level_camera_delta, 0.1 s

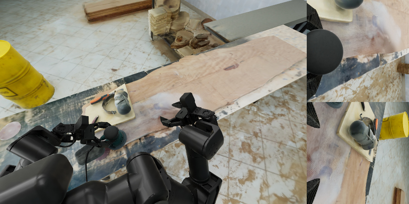R 59 589 333, -61 58 54, 67 1 75, 95. L -213 677 233, 74 64 21, 29 -2 -96, 72. Camera 793, 0 83 55, 100 0 0

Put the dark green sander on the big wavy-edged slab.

L502500502502501499460
